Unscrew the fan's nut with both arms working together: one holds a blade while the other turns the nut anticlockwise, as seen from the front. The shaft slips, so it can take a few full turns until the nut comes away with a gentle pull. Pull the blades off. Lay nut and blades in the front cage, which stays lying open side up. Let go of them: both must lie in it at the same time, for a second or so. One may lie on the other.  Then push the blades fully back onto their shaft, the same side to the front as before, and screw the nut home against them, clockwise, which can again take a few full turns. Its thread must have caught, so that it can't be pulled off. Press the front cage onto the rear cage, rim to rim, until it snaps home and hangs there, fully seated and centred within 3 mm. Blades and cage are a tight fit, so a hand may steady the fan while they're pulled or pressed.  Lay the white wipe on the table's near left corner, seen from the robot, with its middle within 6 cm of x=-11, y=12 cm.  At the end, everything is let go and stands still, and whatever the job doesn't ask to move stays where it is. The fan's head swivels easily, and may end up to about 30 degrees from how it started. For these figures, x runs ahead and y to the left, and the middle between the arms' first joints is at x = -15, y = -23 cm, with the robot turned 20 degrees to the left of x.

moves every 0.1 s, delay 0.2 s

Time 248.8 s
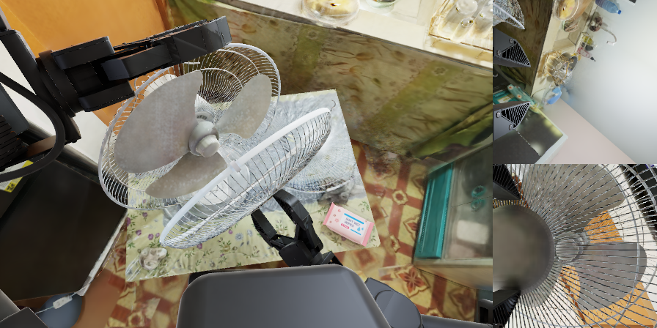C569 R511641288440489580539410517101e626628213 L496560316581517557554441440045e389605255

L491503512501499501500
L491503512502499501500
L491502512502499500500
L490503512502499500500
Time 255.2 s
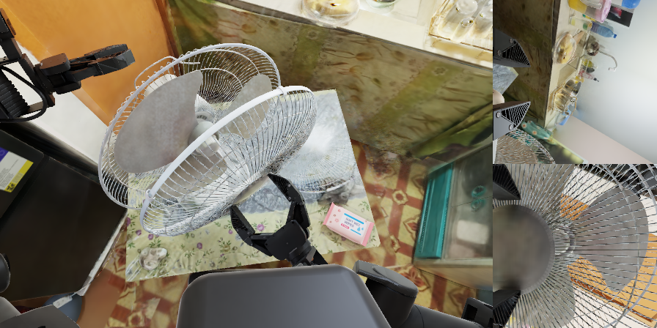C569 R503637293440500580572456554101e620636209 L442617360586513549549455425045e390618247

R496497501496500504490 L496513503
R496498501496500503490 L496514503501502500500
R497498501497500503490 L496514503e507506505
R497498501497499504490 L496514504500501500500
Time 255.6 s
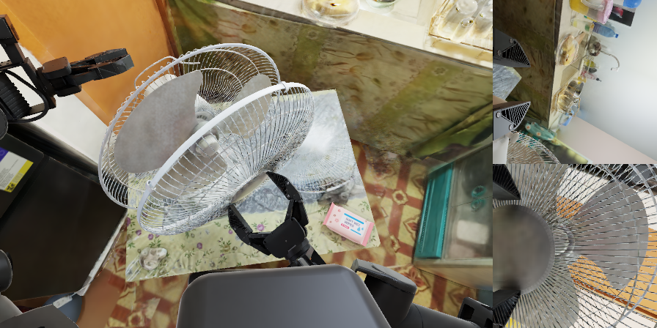C569 R502636294440502580574462556101e619637209 L440623361587513548548457424045e391619248

R497498501496499504490 L496511503
R497498501496500503490 L496512503501501501533
R496498501496500503490 L497513502502502501533
R496497501496500503490 L498514501502502500524
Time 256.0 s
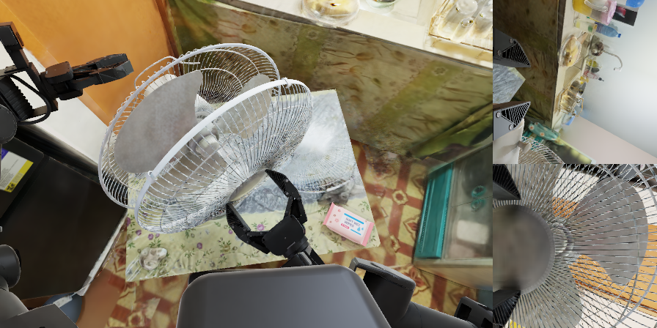C569 R502636295440503580575468558101e617639209 L437628362587514547548458423053e393621250

R496498501497500503490 L498515501501501500509
R496497500497499504490 L498516501501501501500
R496498501496499504490 L497516501501502501500
R497497501496500504490 L498516501501502500500
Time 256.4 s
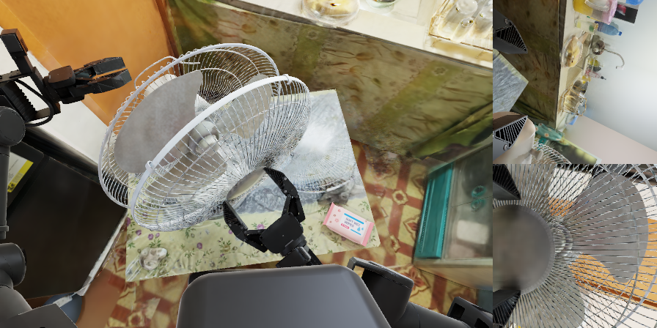C569 R501635295440504580576474559101e615641208 L436633363588514545547461421077e394622251

R496497501497500503490 L498512502502501500500
R496498501497500503490 L500513499502501501500
R496498501496499503490 L501514497502502501500
R496496501496499504490 L501517496502502501500
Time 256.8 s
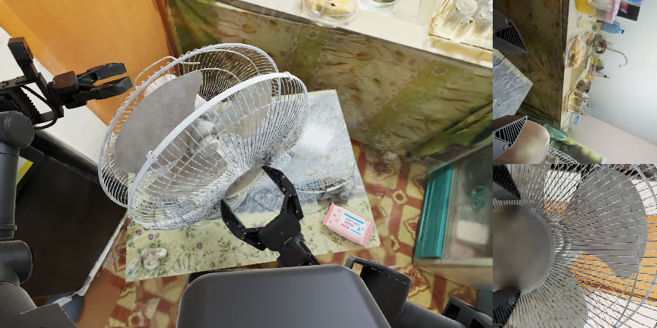C569 R499634296440506580578481560101e613643208 L434639363589513544545465418077e396623252

R497496501497500504490 L501517497502502501500
R496497501496500504490 L501517497502502501500
R496498501496500504490e496504505 L501517497502502501500
R496496501496500504490e497503506 L501516496502502501500
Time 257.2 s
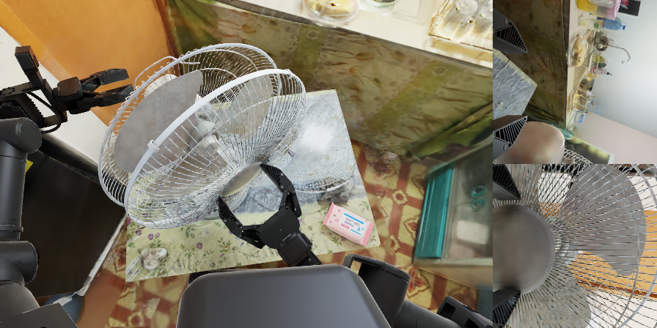C569 R498634297440508580579487561101e611645208 L434644362590514542544468416077e397625253

R496497500498499502490 L502513497
R497496501498499502490 L504512496502501501500
R497496501497499503490 L505513493503502501500
R496495502497500504490 L506515491503503501500
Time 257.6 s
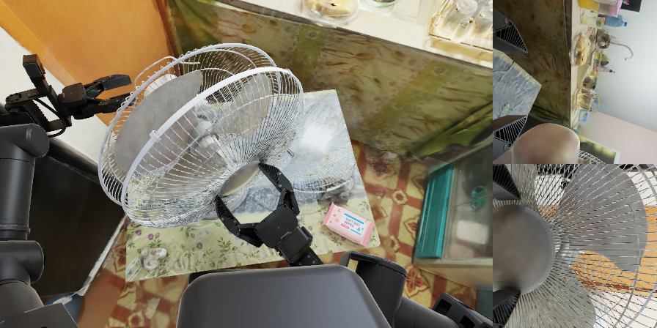C569 R498634297440510579579493561101e609646209 L434649361590514541543472414077e399627253

R495496501496500504490 L505515492503502501500
R496497501496500504490 L505515492503502501500
R496496501497499504490e497503505 L505515491503502502500
R496497501496499504490e498502507 L506514492503502502500
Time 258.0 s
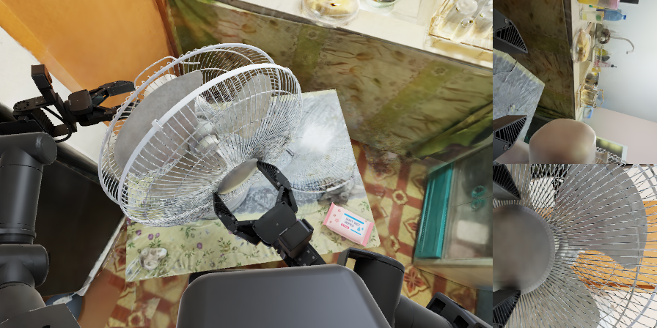C569 R496632298440511579580501561101e606648209 L436655357591514539541479411077e400629251

R497497502498500503490 L506511493502502501500
R498497502499500502490 L507510492502502500500
R496498500498499502490 L507510490503503501500
R496498500497499502490 L508511489503503501500
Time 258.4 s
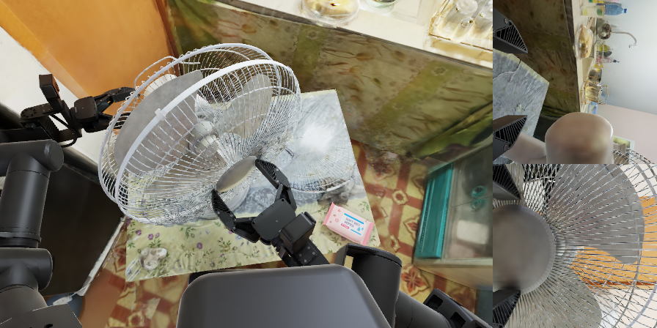C569 R496632299440512579580505560101e605649210 L437658355592514537539483410077e400631250

R497496501497500503490 L509510489503502501500
R497496501498500503490e499501507 L509511488503502501500
R496497500498499503490e501500508 L509510488503503502500
R496498500498499502490 L509510489503503502500
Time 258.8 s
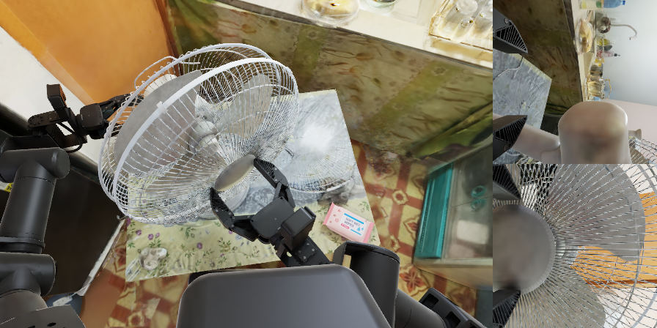C569 R495631300440513579580511559101e603651211 L441662350593515535536489407077e401634247

R497499500498499502490 L508508491503503501500e506509495
R497498500 L509508490502502500500e506509494
R497498500499499502490 L509505490503502500500
R497498500e502499507 L509506487503503501500
